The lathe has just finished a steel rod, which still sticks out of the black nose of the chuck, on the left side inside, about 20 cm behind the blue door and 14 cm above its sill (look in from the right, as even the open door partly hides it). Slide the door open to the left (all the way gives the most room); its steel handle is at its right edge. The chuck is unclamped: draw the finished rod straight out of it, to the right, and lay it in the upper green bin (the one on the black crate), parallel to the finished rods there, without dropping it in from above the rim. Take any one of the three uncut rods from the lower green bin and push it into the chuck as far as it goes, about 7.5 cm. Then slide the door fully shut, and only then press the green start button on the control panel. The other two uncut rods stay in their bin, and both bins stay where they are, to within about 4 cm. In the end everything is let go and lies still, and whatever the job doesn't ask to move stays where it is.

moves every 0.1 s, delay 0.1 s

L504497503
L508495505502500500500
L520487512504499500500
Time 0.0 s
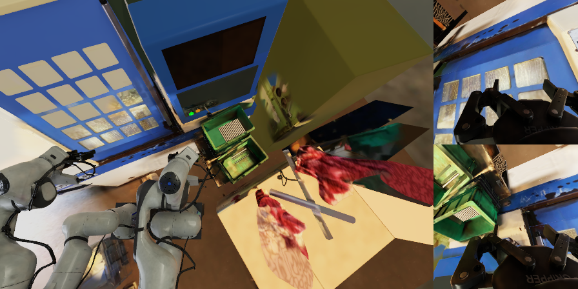C573 R459704299497587549400498498088e448664149 L329701300500585552400500501089e341664148

L531480519507499500500
L531481519506499500500
L534479521507499499493
L535477524507499498493
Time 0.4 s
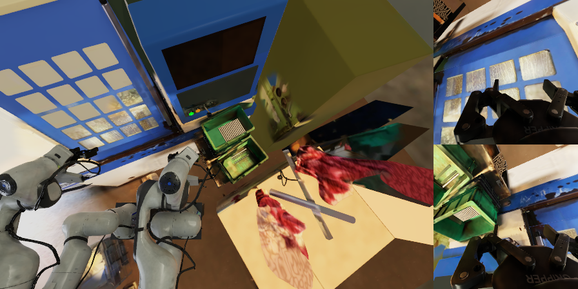C573 R459704299497587549400498498088e448664149 L335697303499582557400498501089e341664148

L539474527507499498493
L531479523505499498500
L533478524505499499500
L535476527506499498500
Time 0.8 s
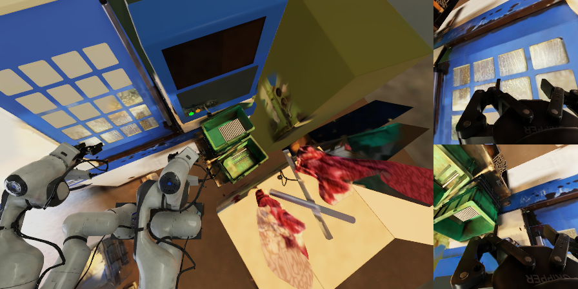C573 R459704299497587549400498498088e448664149 L344692308498578563400498499082e342662150

L540473529507499498500
L533478524505499498500
L534478525505499498493
L535476526505499498493
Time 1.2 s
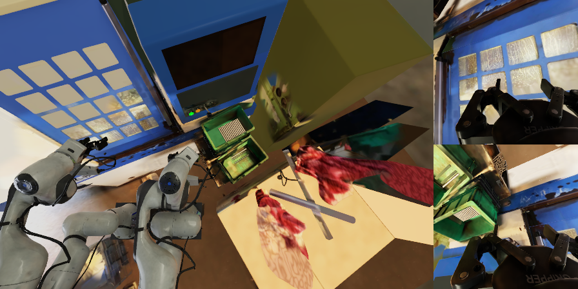C573 R459704299497587549400498498088e448664149 L352687313497573568400497498082e344659153

L539473529507499498493
L531478524505499498500
L531478526505499498500
L531476528506498498500
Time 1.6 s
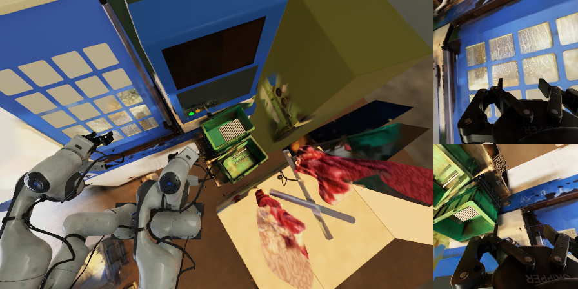C573 R459704299497587549400498498088e448664149 L363681319497568573400497498075e347655157

L535473530507498498500
L528478526505498499500
L529477527505498499493
L531475528506498499493
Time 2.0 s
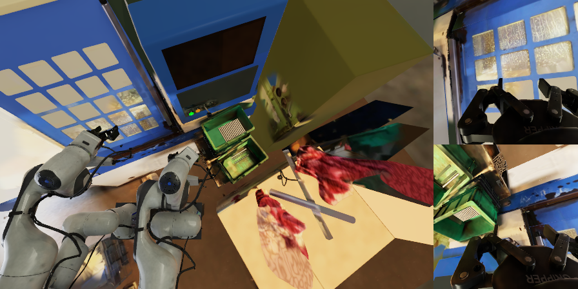C573 R459704299497587549400498498088e448664149 L372675324496564577400498497074e351652161

L535472531508498499493
L528477526506498499500
L529477527506498500500
L530475528507498500500
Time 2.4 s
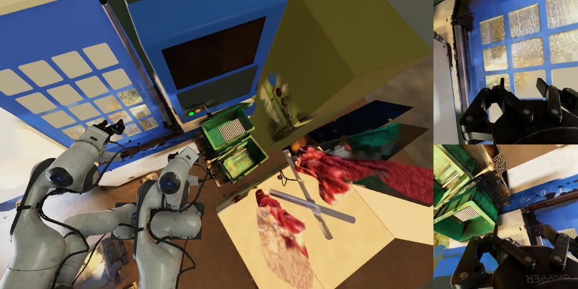C573 R459704299497587549400498498088e448664149 L380670330496559581400499496068e356650166

L534471531508498500500
L527476527506499500500
L528476529506499500494
L529474530507499500494
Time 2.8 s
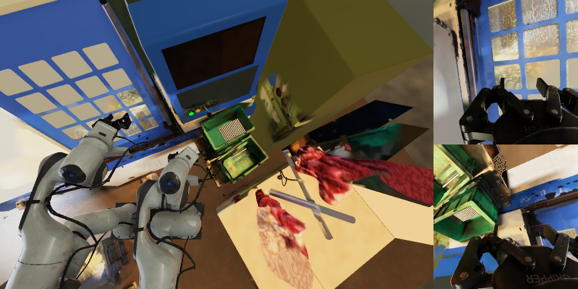C573 R459704299497587549400498498088e448664149 L388665335495554584400499495068e361649170

L534471533508498500494
L527476528506499500500
L528475530506499500500
L528473533506499500500
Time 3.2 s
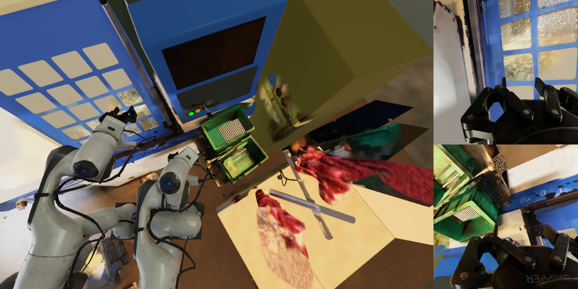C573 R459704299497587549400498498088e448664149 L397659341494548587400499493062e367647176

L531470536507499500500
L525476531506499500500
L526475533505500500500
L527473534506500499500
